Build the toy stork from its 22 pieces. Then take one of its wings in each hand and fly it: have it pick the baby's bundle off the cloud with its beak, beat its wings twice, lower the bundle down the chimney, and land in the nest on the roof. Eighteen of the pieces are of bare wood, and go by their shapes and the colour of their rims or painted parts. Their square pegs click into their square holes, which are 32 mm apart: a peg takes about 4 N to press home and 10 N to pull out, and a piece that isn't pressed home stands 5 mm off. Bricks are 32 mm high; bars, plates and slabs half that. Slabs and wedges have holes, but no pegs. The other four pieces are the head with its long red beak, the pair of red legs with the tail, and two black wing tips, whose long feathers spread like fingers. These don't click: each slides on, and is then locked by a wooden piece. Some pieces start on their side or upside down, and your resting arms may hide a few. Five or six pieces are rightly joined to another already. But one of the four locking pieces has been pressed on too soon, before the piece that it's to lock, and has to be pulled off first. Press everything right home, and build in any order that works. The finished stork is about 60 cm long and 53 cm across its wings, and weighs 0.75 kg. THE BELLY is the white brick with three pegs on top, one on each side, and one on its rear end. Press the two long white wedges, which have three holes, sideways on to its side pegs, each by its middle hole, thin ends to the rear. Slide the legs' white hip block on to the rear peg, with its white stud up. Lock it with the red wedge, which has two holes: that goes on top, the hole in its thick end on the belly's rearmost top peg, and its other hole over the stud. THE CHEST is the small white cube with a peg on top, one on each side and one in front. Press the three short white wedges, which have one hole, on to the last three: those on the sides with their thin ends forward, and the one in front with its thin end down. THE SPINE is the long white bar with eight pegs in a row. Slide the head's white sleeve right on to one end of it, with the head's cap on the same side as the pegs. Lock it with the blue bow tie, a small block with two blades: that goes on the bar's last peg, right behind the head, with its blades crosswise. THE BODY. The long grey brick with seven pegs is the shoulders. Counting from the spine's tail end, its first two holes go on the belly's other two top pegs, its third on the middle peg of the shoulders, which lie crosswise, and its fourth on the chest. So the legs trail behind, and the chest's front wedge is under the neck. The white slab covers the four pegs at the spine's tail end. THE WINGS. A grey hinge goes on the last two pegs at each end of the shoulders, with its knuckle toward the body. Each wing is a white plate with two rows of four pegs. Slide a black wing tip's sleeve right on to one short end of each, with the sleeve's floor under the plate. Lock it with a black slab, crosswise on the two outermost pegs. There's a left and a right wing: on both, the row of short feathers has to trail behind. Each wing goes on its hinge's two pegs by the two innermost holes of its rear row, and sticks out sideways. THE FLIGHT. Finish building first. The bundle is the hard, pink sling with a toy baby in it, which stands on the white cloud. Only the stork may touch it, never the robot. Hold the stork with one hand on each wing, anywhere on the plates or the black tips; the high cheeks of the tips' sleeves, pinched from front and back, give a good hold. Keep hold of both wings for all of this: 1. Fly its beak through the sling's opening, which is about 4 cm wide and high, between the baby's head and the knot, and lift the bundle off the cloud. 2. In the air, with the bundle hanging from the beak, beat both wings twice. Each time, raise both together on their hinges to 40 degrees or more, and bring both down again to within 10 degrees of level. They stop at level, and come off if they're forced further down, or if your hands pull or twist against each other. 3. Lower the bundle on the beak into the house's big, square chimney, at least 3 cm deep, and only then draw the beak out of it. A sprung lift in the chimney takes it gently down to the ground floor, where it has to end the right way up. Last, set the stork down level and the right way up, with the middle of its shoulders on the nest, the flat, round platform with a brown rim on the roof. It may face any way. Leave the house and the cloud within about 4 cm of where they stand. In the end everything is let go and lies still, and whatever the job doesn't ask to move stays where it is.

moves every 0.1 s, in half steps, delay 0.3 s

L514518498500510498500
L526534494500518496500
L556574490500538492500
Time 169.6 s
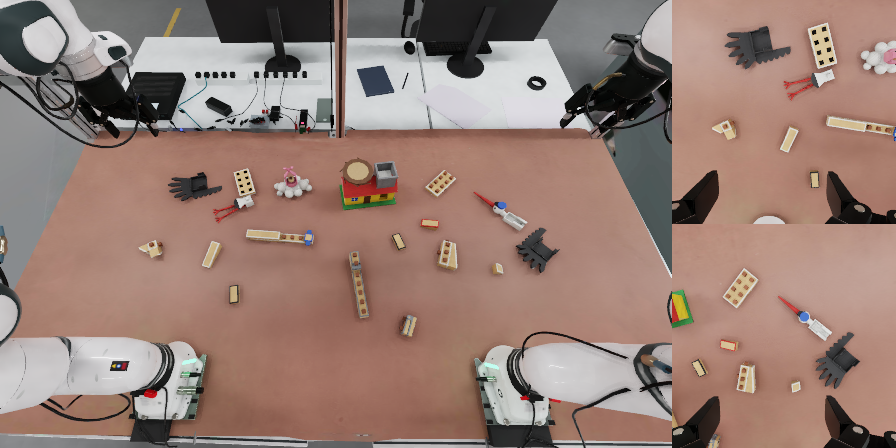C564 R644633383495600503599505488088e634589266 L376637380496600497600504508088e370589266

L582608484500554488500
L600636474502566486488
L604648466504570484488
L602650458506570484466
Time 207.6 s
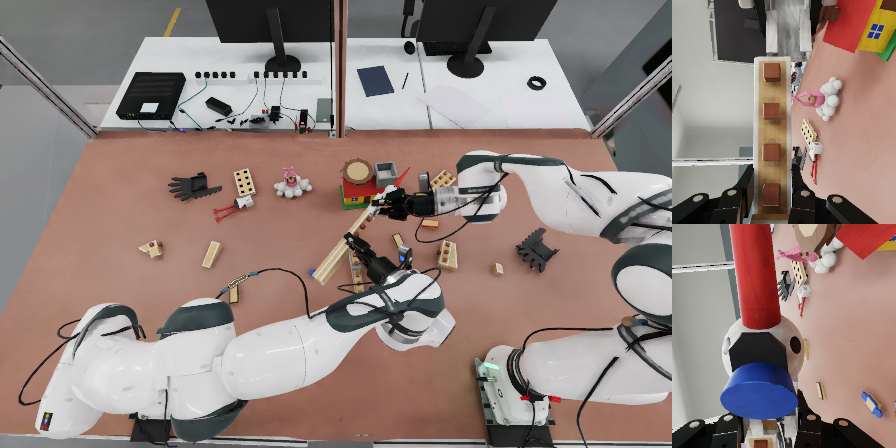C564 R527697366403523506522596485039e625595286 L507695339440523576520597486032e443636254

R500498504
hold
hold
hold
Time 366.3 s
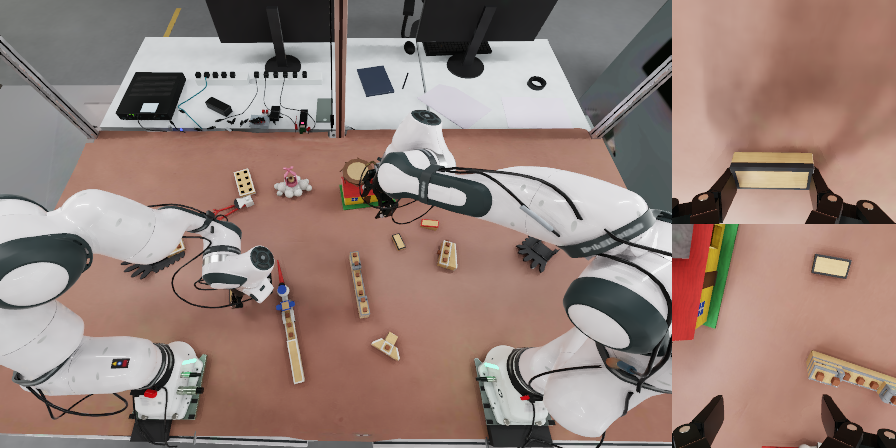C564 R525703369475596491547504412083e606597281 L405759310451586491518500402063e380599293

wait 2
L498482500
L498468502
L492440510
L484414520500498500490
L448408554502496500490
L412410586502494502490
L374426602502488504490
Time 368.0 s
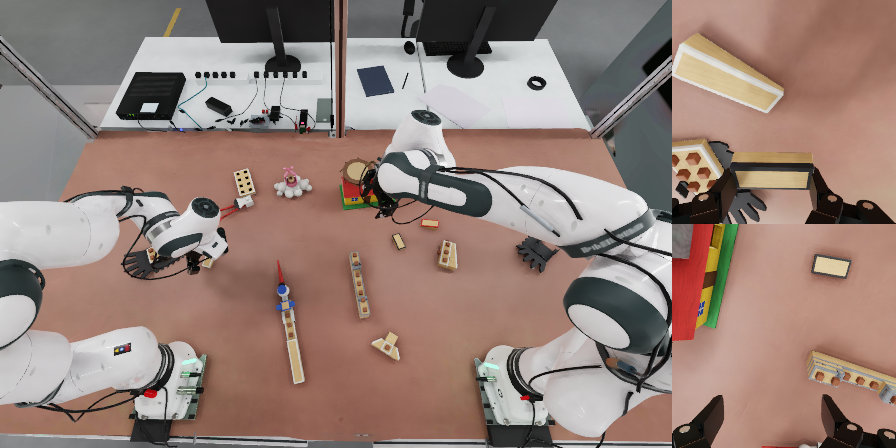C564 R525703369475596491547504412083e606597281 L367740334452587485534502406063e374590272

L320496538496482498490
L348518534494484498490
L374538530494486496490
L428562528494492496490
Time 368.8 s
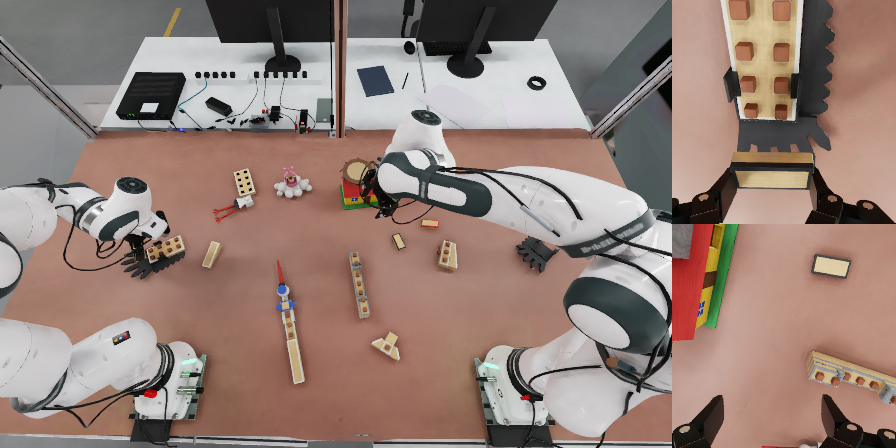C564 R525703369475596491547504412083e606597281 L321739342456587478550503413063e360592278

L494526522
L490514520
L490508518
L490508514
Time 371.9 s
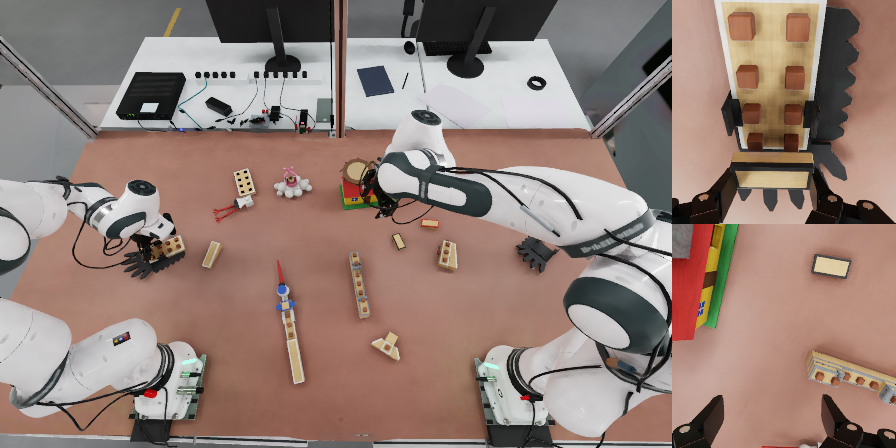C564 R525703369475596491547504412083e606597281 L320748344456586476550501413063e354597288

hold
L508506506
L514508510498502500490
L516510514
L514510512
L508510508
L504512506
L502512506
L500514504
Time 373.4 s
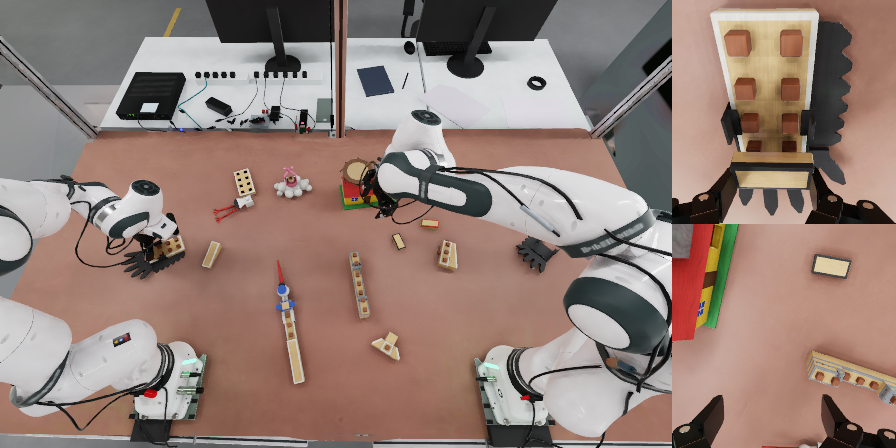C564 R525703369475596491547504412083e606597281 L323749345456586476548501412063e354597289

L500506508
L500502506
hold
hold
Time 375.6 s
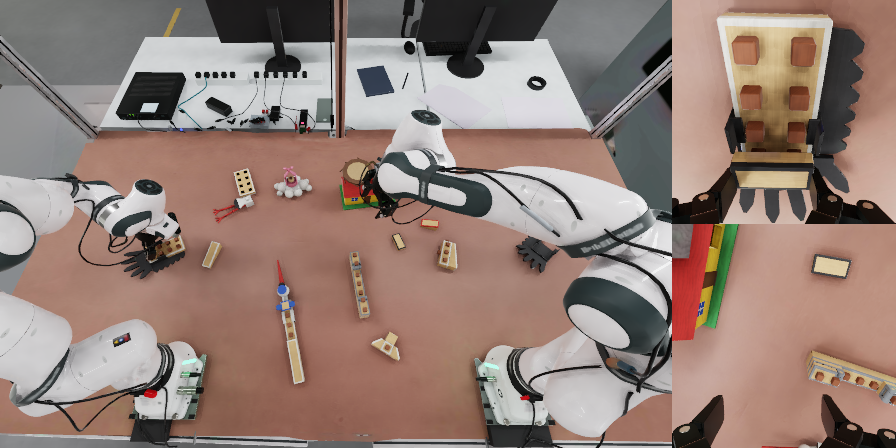C564 R525703368475596491547504412083e606597281 L322751346455586475549501413063e353599291

L502514496
L502514498
L502512498
L502512498
L502512498
L502512498
L502512498
L502512498
L502512498
L502512498
L502490498500502496490
L502466498
L500460500
L498458500
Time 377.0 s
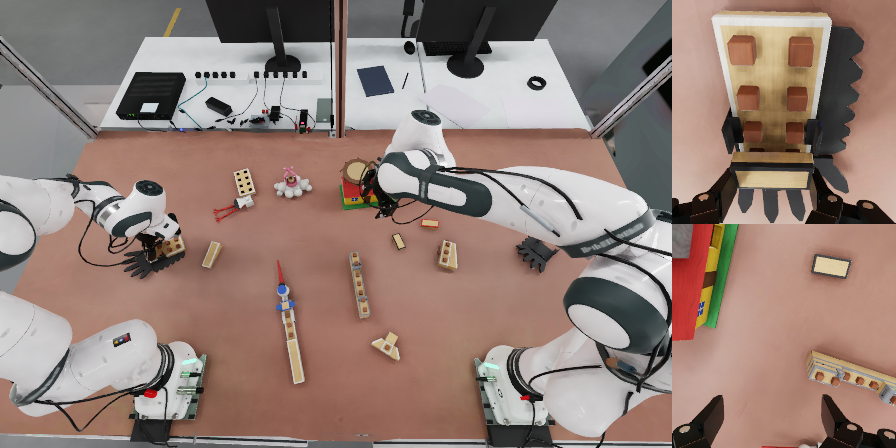C564 R525703368475596491547504412083e606597281 L322751346455586475549501413063e353599291

L500466500
L502476496
L502482496
L502486496
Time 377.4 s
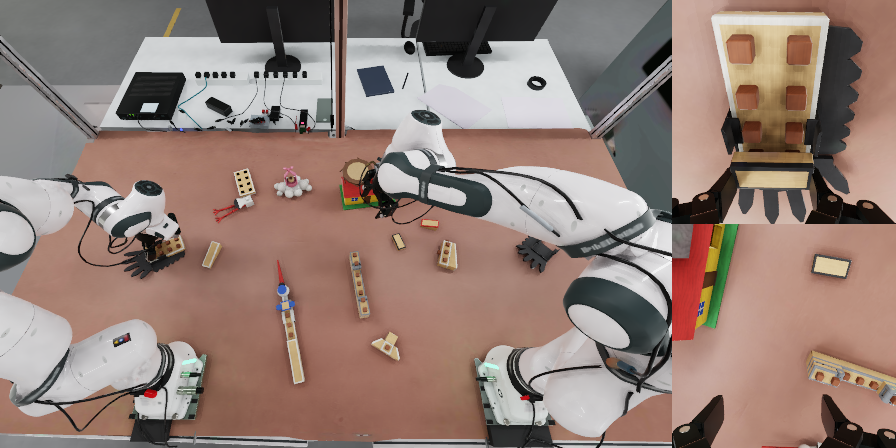C564 R525703368475596491547504412083e606597281 L322751346455586476549501413063e353599291

L502486498
L502486498
L502484498
L502484498
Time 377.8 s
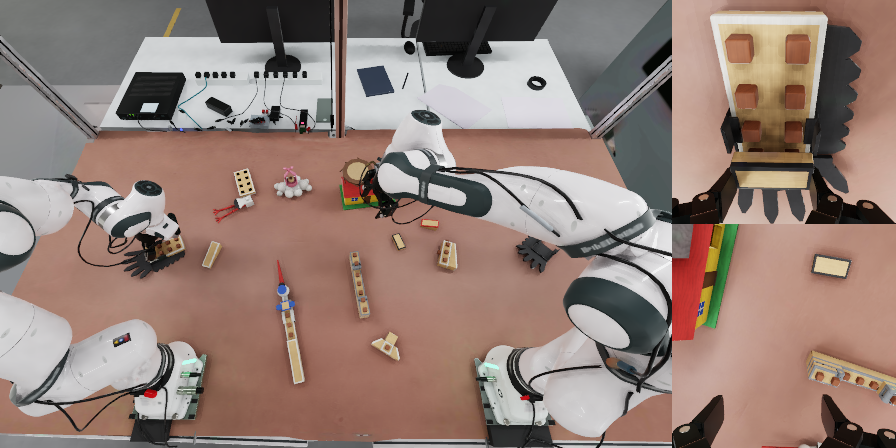C564 R525703368475596491547504412083e606597281 L322751346455586476548501413063e353599291

L502484498
L502484498
L502484498
L500484500
L500488498
L500492496
L500498496
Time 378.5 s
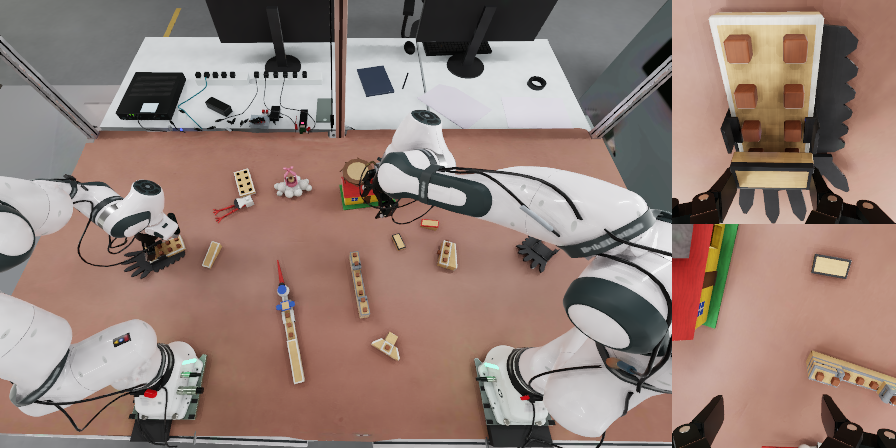C564 R525703368475596491547504412083e606597281 L322750346456586476548500412063e353598290

hold
hold
hold
hold
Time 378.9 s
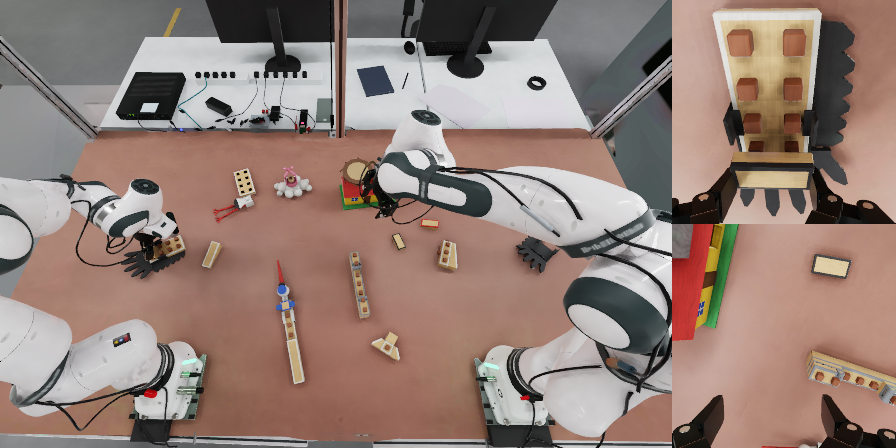C564 R525703368475596491547504412083e606597281 L322749346456587476548500412063e354597289

hold
L500506502
L502510504498498502490
L502510504
L500512504
L500512504
L498510502
L498510504
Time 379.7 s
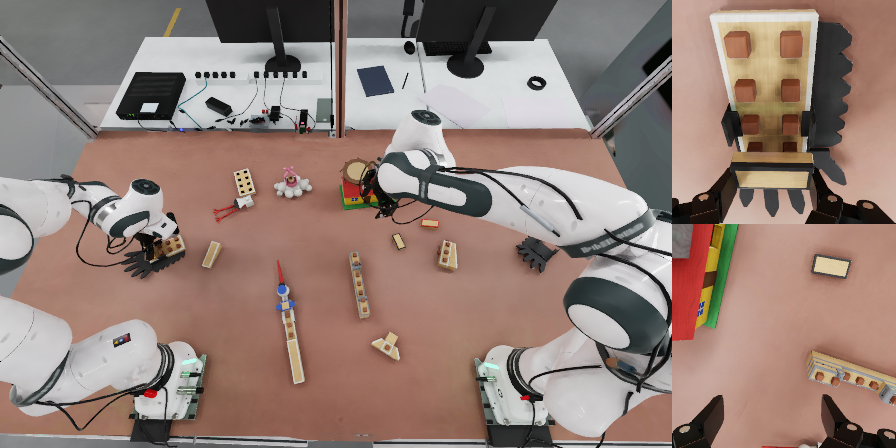C564 R525703368475596491547504412083e606597281 L323749346456586476547500412063e354597289

L496510504
L496508506
L496506506
L496504508
L498502506
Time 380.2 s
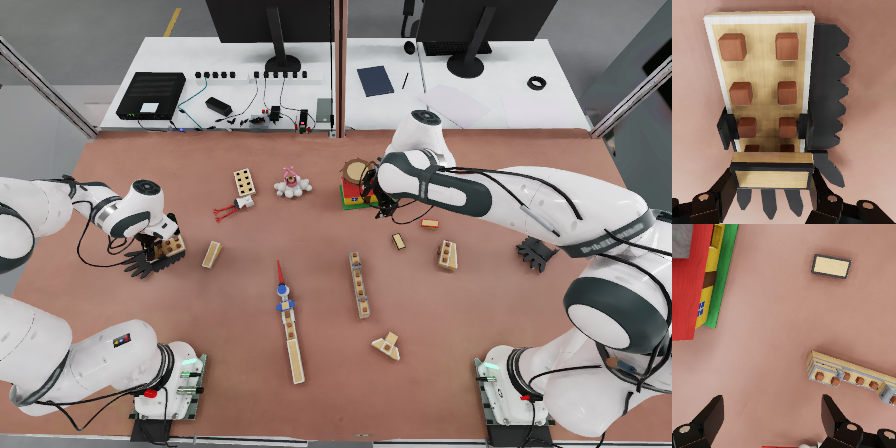C564 R525703368475596491547504412083e606597281 L323750345456586476547499412063e354598290

L498500504
hold
hold
hold
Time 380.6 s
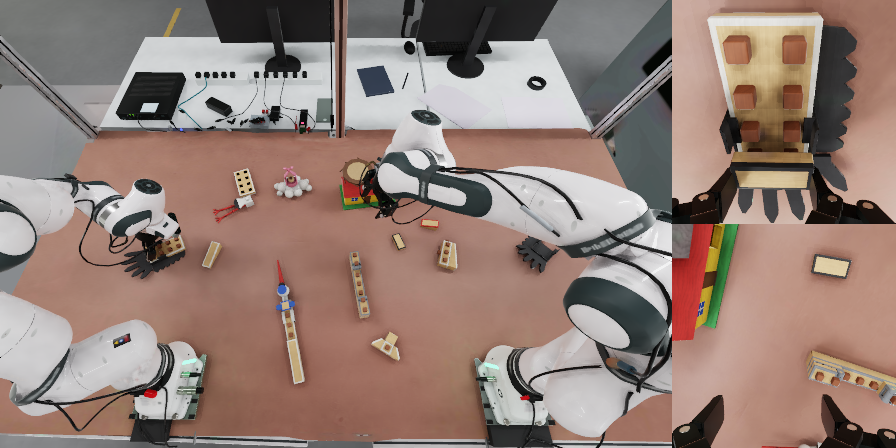C564 R525703368475596491547504412083e606597281 L323751346456586474549499413063e353599291

hold
L498500498
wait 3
L498502498
L500502498
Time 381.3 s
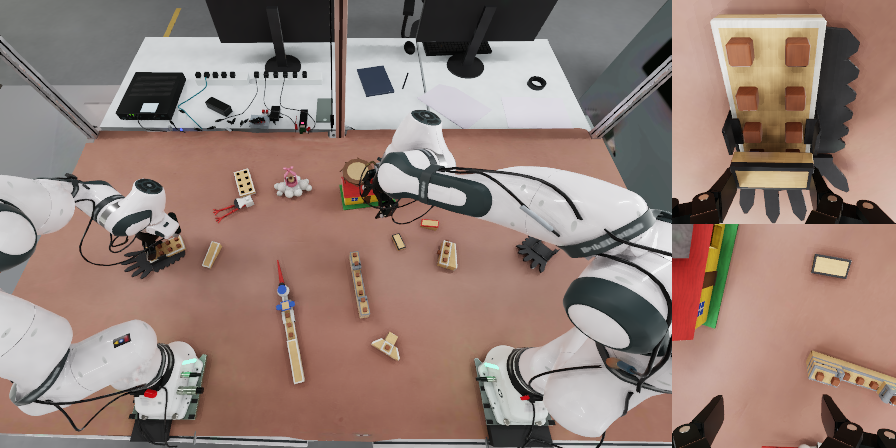C564 R525703368475596491547504412083e606597281 L323751346456586475549499413063e353599291

L500504498
L502506498
L502506498
L502512498
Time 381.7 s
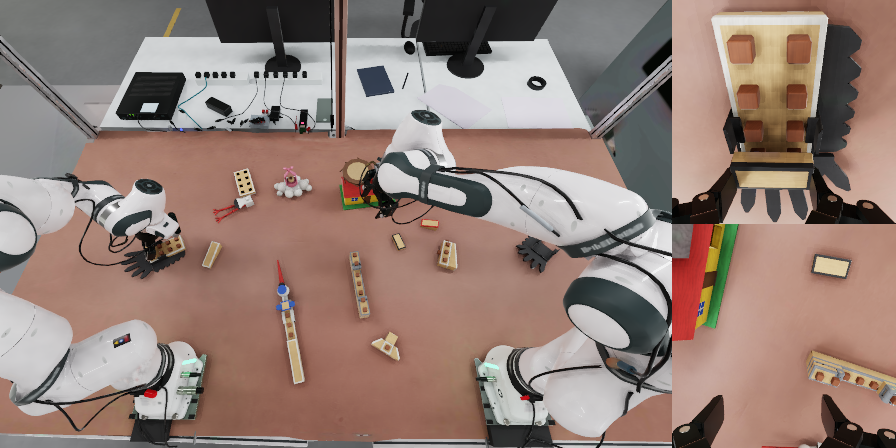C564 R525703368475596491547504412083e606597281 L322751346455586475549500413063e353599291

L502514498
L502514498
L504514498
L504514498
L504514498
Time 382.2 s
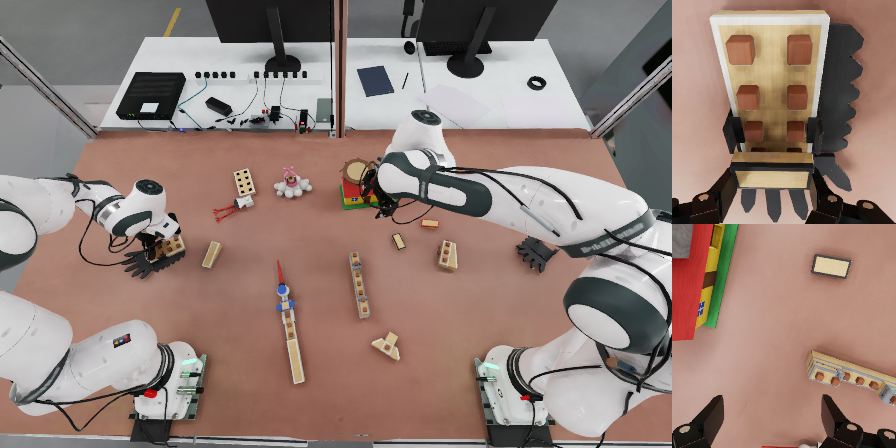C564 R525703368475596491547504412083e606597281 L322751346455586475548500413063e353599292

L504514498
L504514498
L504514498
L504514498
L504514498
L504514498
L504514498
L504514498
L504514498
L506490496500498496490
L506468494
L506466494
L506466494
L506474494
L508484492
L508486490
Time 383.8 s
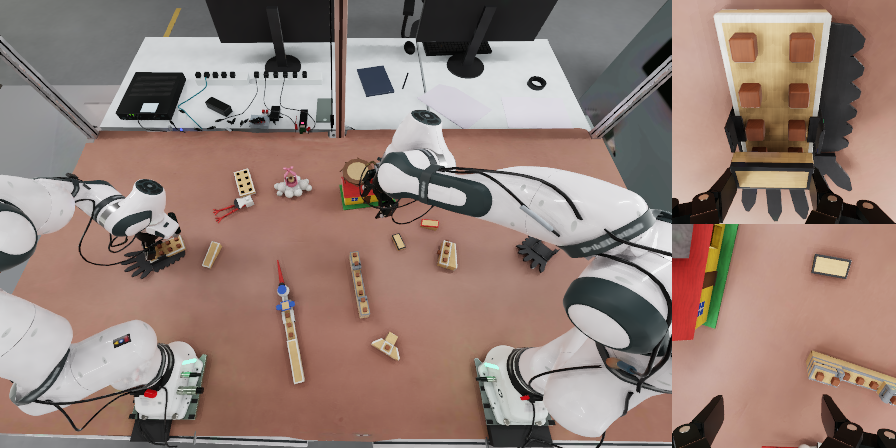C564 R525703368475596491547504412083e606597281 L322751346455586475549501413063e353599291

L508490490
L508494492
L508492492
L506492494
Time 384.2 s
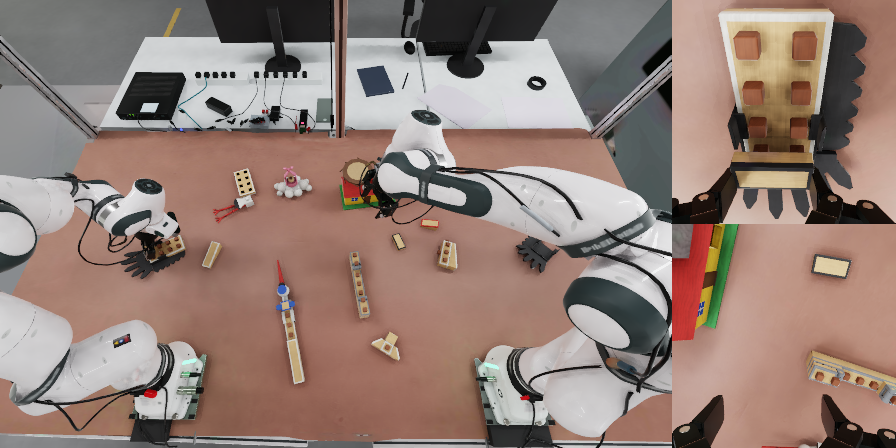C564 R525703368475596491547504412083e606597281 L322750347454586475549501413063e354598291

L506492494
L506492496
L506492496
L506492496
L508492496
L506492496
L504490498
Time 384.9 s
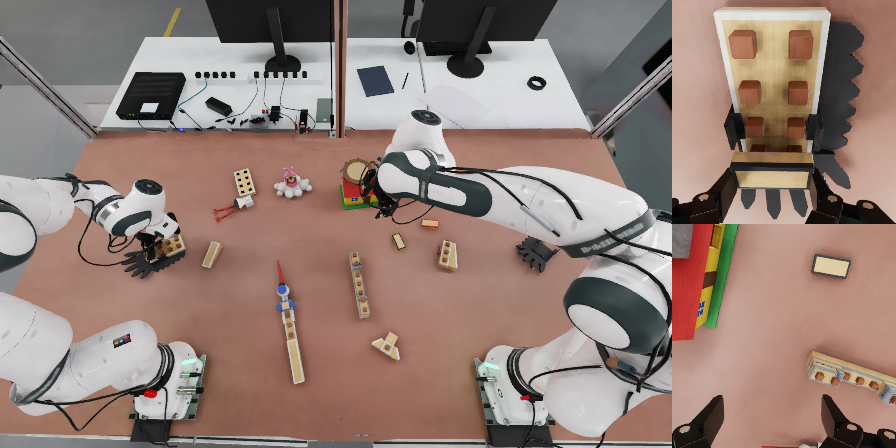C564 R525703368475596491547504412083e606597281 L322750346455586475549501413063e354598291

L502490500
L502492500
L500494498
hold
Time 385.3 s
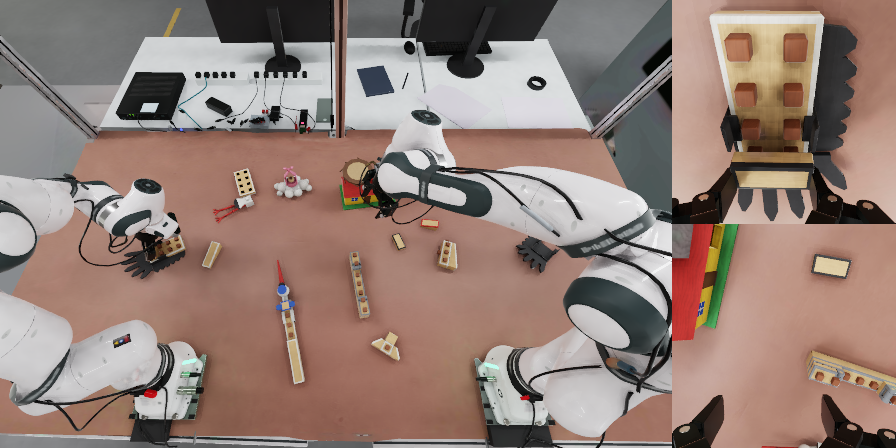C564 R525703368475596491547504412083e606597281 L323750346456586474549499413063e354598291

hold
hold
hold
hold
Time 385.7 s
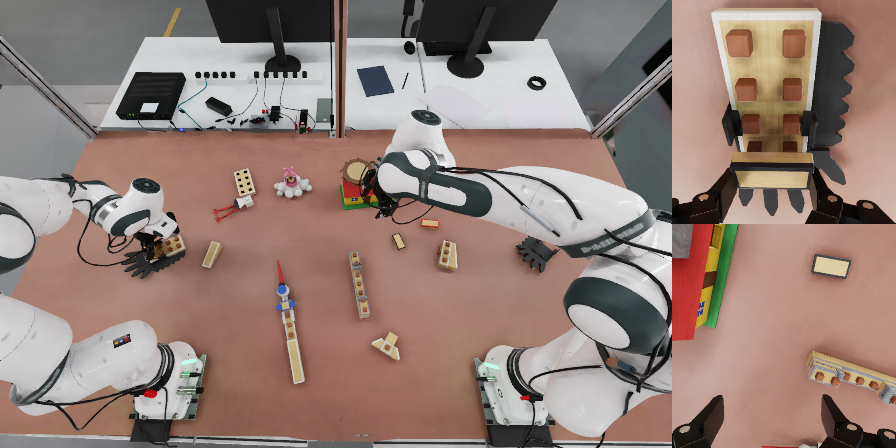C564 R525703368475596491547504412083e606597281 L323749346456586475549500413063e354598290

hold
L500506502
L502508502
L502510502
L500510502
L500510502
L500510502
L500512502
L500512502
L500512502
L500510502
L498508504
L498504506
L496502508
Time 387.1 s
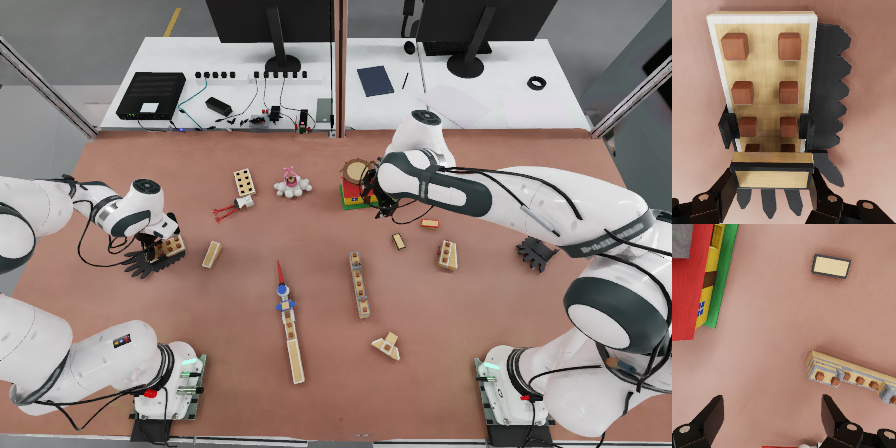C564 R525703368475596491547504412083e606597281 L323750345456586475549499413063e354598290

L496500508
L496500508
L496500506
L496500504
L496500502
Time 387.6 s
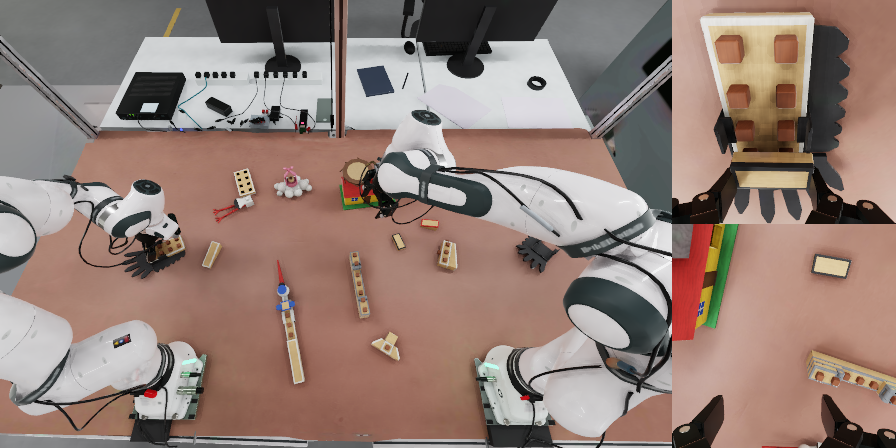C564 R525703368475596491547504412083e606597281 L323751345457586474549499413063e354598291

L498500500
L498500500
L498502498
hold
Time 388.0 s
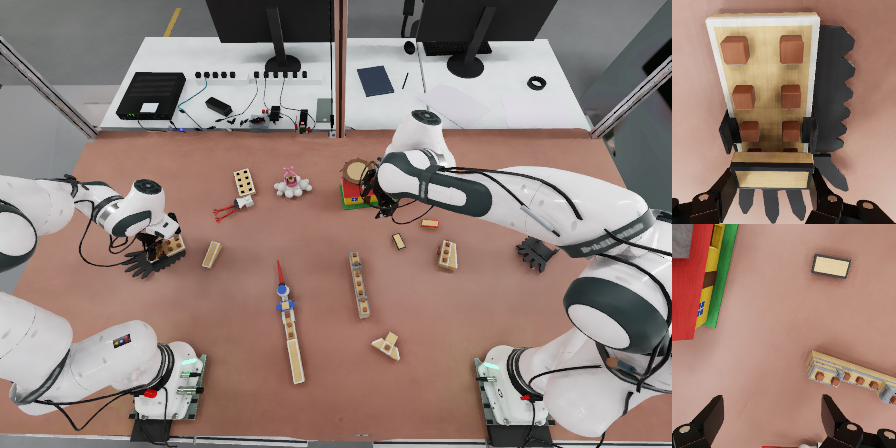C564 R525703368475596491547504412083e606597281 L323751346456586475549500413063e354598291

hold
L500502500
L502504500
L500504500
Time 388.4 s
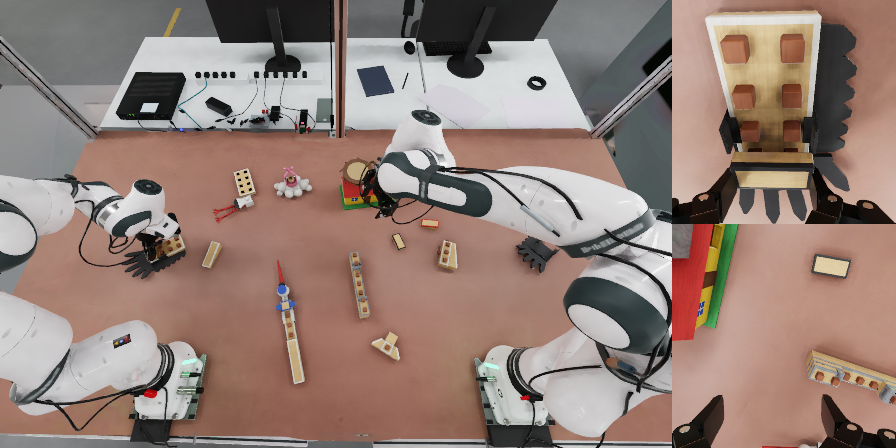C564 R525703368475596491547504412083e606597281 L323751346456586475549500413063e354599291

L500508500
L502512500
L502512500
L502510500
L502506500
hold
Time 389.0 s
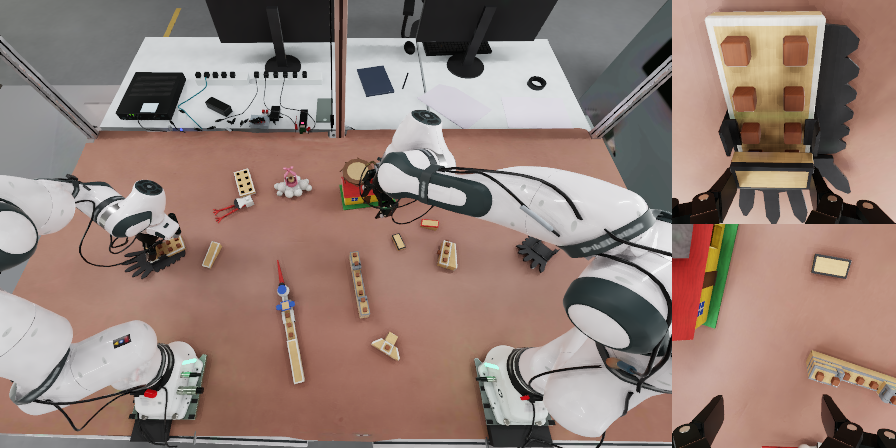C564 R525703368475596491547504412083e606597281 L323751346456586475549500413063e354599292

hold
L506520496500498496490
L512540492500498494490
L518552488498496490490
L524564484498496488490
L524558484496496488490
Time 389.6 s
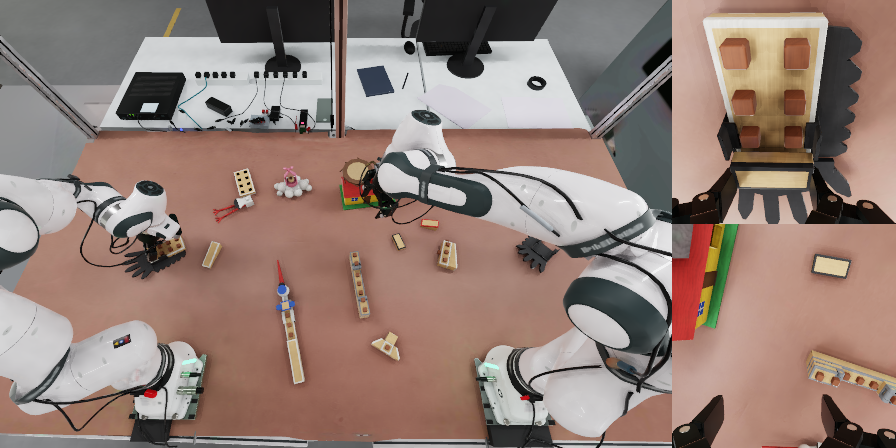C564 R525703368475596491547504412083e606597281 L323753346456586475549500413063e353599293

L524554484496496490490
L524554484496496490490
L524554484496496490490
L524554484496496488490
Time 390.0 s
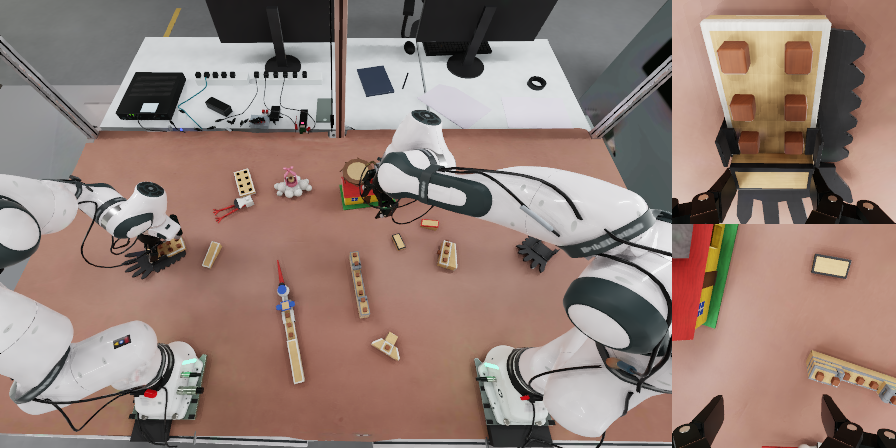C564 R525703368475596491547504412083e606597281 L323754346456586475550500413063e353600293

L512530492498498494490
L502504500500500498490
L502506500
L502506500
L502506500
L502506500
L502506500
L502506500
L502506500
L502506500
L502506500
L502506500
L502506500
L502506500
L502506500
L502506500500500498520
L502506500500500498520
L502506500500500498520
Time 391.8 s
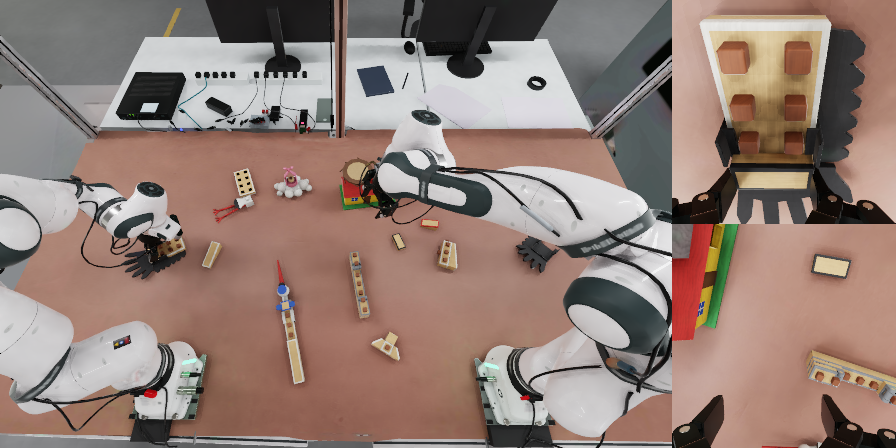C564 R525703368475596491547504412083e606597281 L323754346456586475549500413063e353600294

L502504500500500498515
hold
L500492502
L498490502
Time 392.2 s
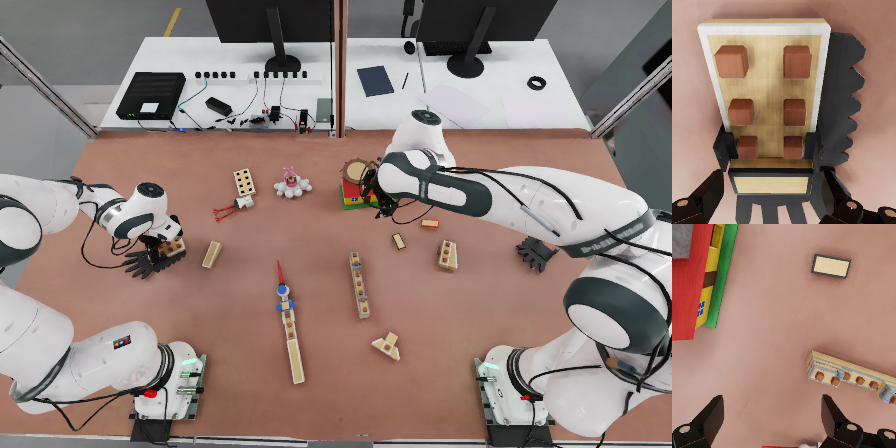C564 R525703368475596491547504412083e606597281 L323755345457587475550499413082e353600294

L500490500
L500492498
L500492498
L500492496
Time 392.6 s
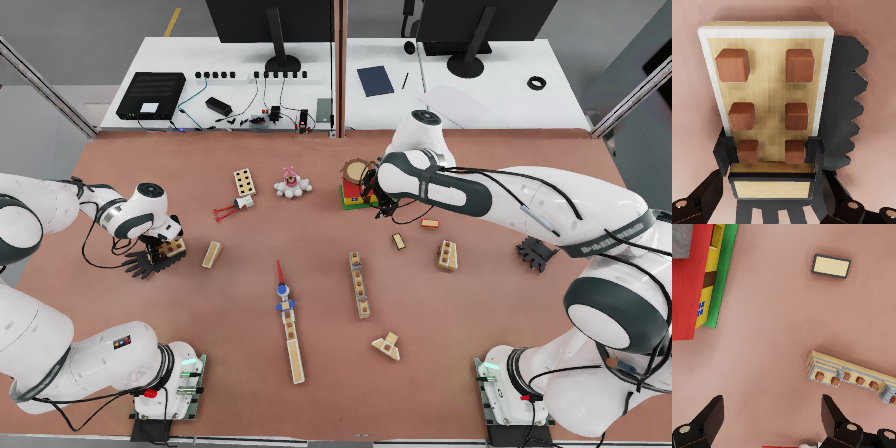C564 R525703368475596491547504412083e606597281 L323756346457587475550499413083e352601295

L500492496
L506478502
L510464504
L526442512
L542422518500498500500
L566420542508484500500
L586426566516472498500
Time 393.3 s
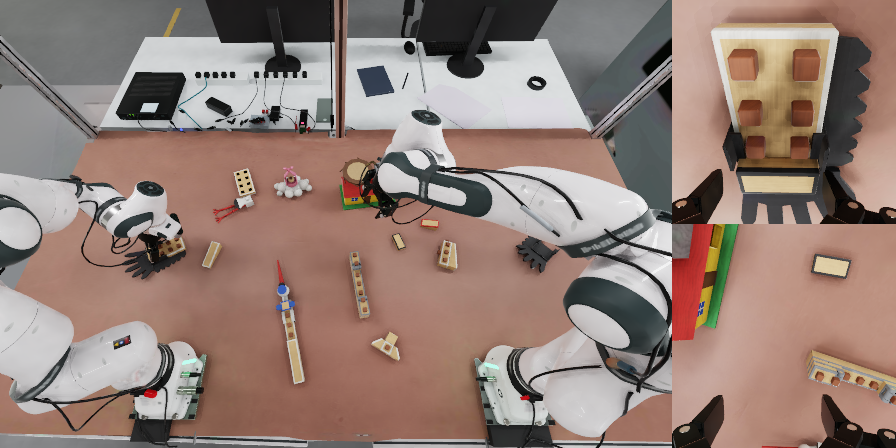C564 R525703368475596491547504412083e606597281 L323753347457587476549500413083e354600293

L608448596526456496500
L622472620532440494500
L630492632534430490500
L634508640534426488500
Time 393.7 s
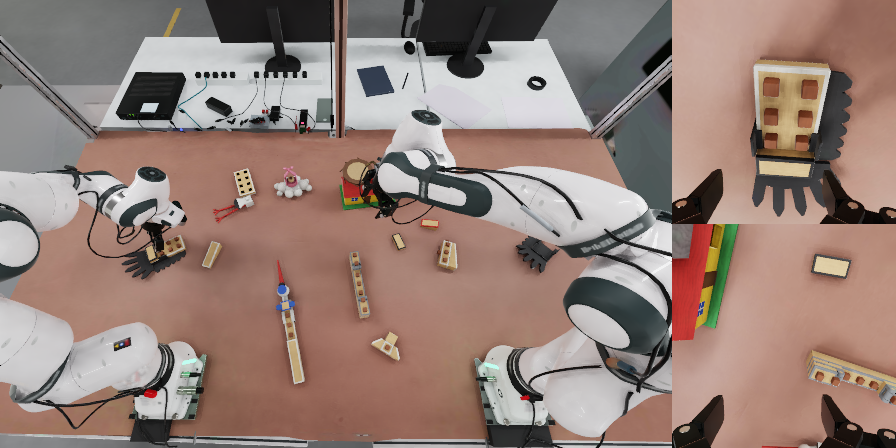C564 R525703368475596491547504412083e606597281 L333742355459588478555505417083e359596289

L634522646532422484500
L634532648528420482500
L634538650526420480500
L634540652524420480500
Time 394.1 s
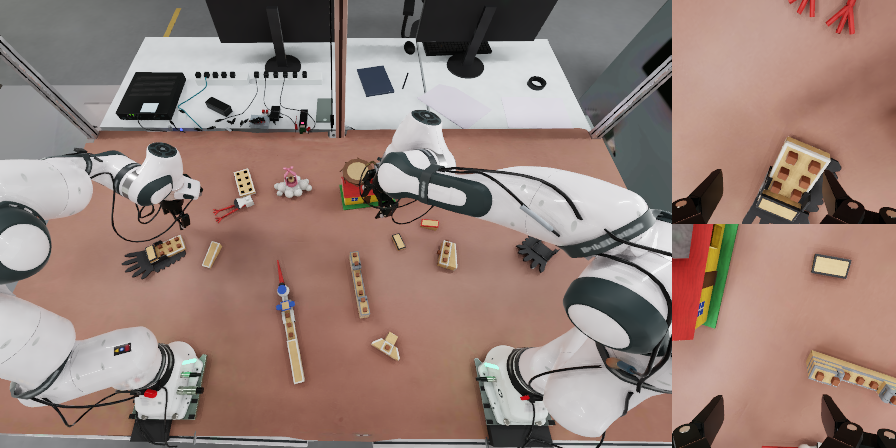C564 R525703368475596491547504412083e606597281 L352736374468594486578518441083e363598292

L632542654522418480500
L632544656520418478500e514598608
L628548656518418478500e518608606
L626552656516418476500
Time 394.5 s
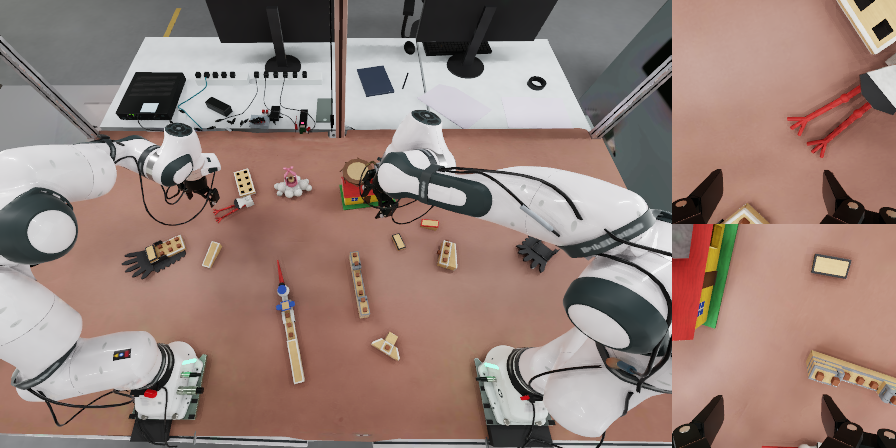C564 R525703368475596491547504412083e606597281 L373737395481598492596517477083e365605303

L606552630510432476500
L586550606506444480500
L550542568502464486500
L522532540498478492500
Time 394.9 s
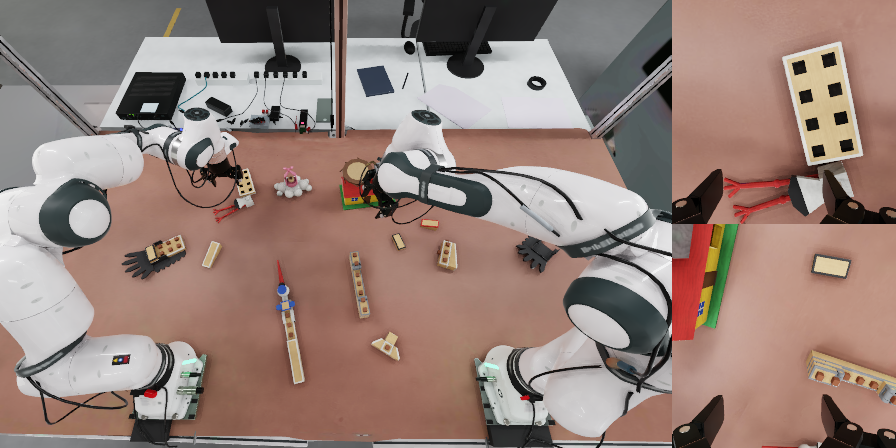C564 R525703368475596491547504412083e606597281 L392740416492600499598508516083e368616315

L506524520496486494500
L498518508496488496500
L498516504496490496500
L498518500496492496500
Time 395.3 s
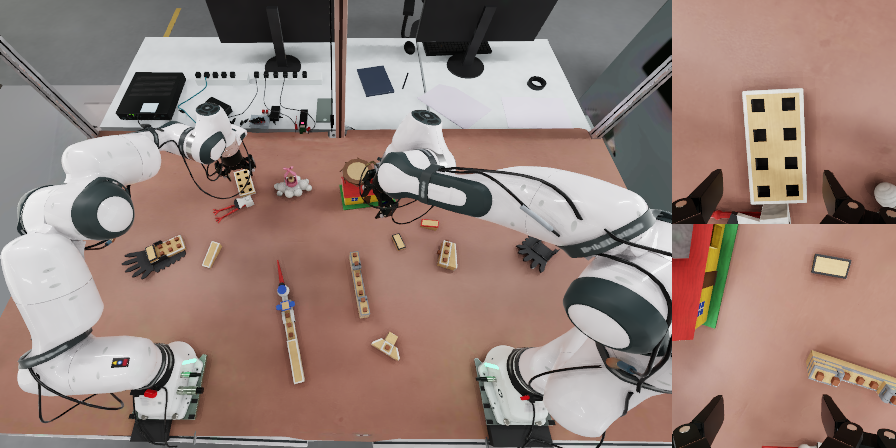C564 R525703368475596491547504412083e606597281 L401744426498600502595502531083e370625322

L498518502496494498500
L498516502
L500510502
L502504502
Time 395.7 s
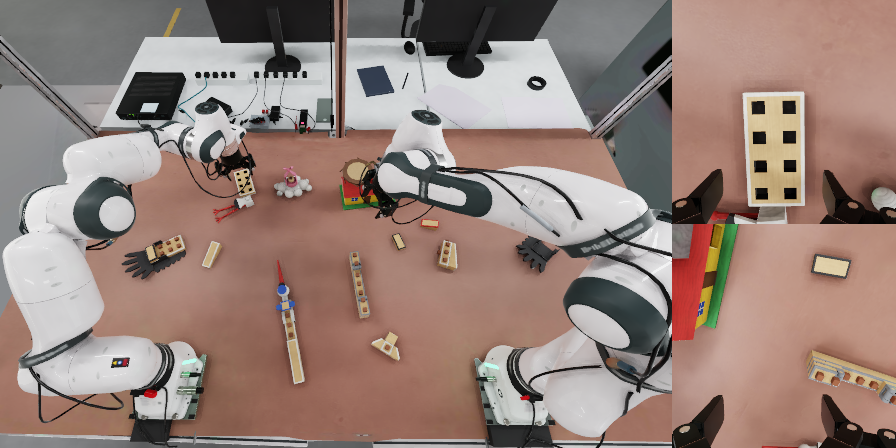C564 R525703368475596491547504412083e606597281 L401744426499600501594501534083e370626322

hold
L502494500
L500494498
L500496498
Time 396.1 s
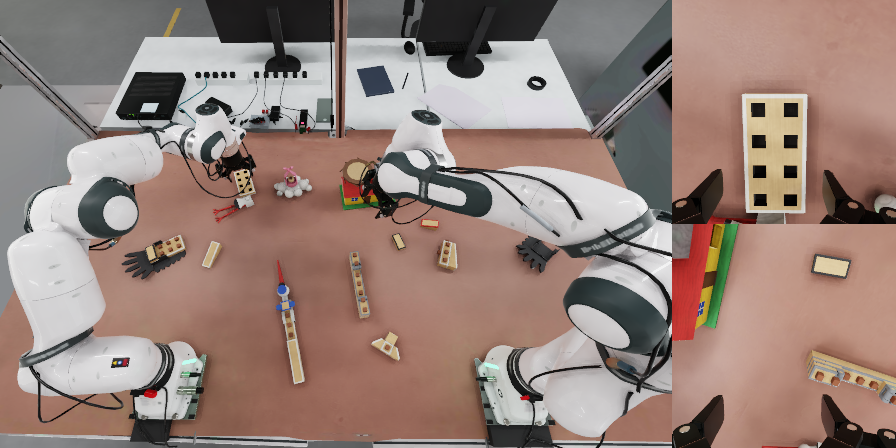C564 R525703368475596491547504412083e606597281 L400747427500600500593500536083e370628323

L498498496
L498498496
L498498496
L498498496
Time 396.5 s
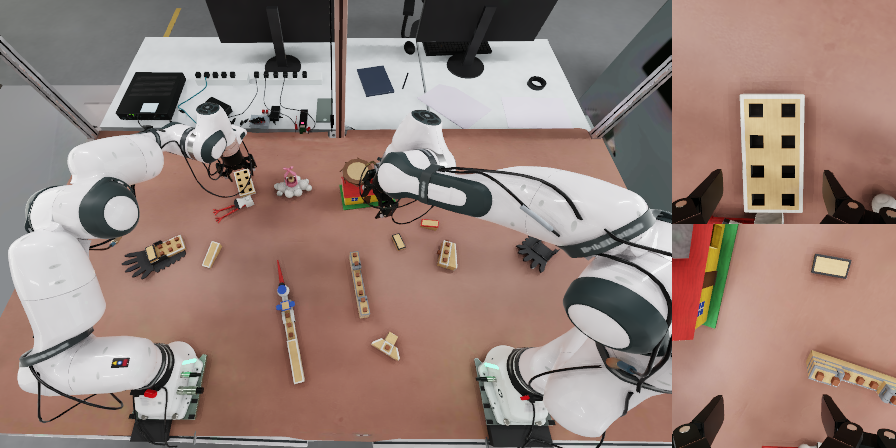C564 R525703368475596491547504412083e606597281 L401746427499600500593501536083e370628324

L498498496
L498518496
L498540496
L500558496
L502572498
L504570502
L504560508
L504540510
L502522512
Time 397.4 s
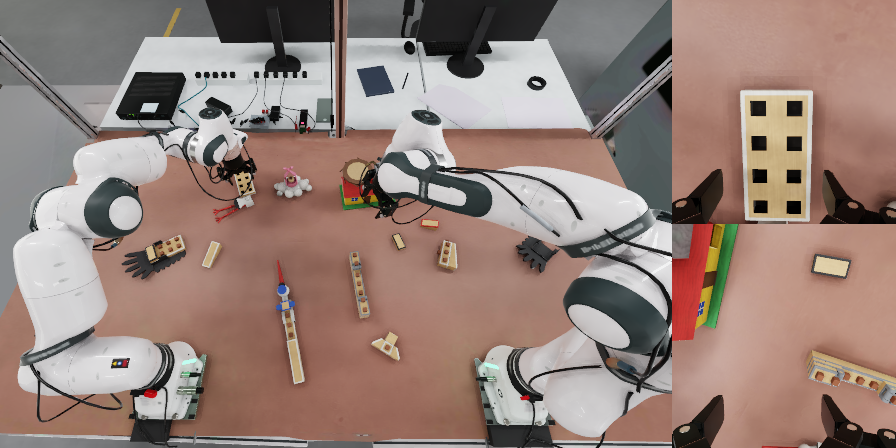C564 R525703368475596491547504412083e606597281 L400751426499600498593502536083e371630325

L502510514
L502506516
L502506516
L502506516
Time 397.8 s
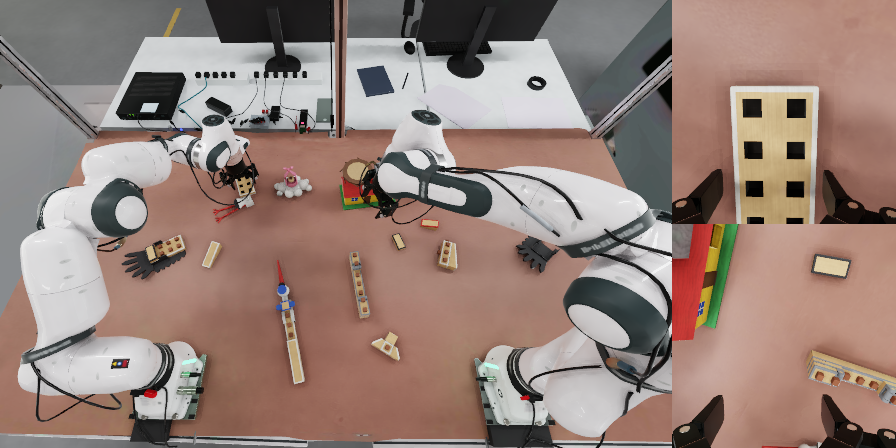C564 R525703368475596491547504412083e606597281 L400758425499600497593501536083e371633326

L500506512
L498508510
L498508506
L498506504
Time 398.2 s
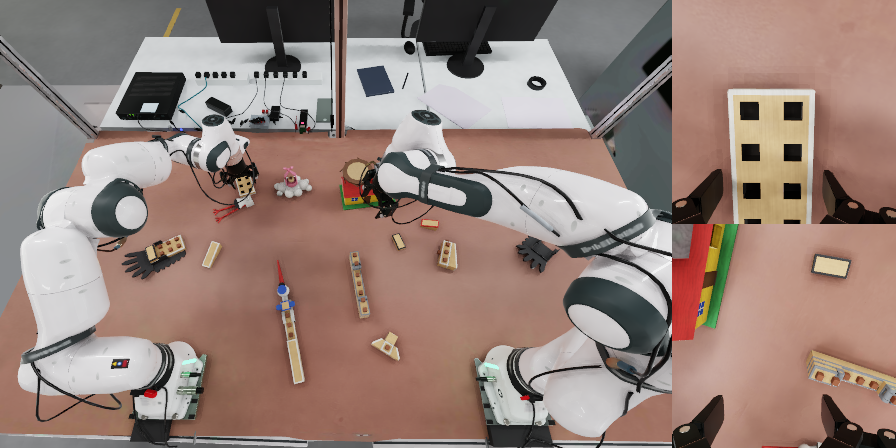C564 R525703368475596491547504412083e606597281 L401758425500600499593501536083e371633326

L498502504
hold
hold
hold
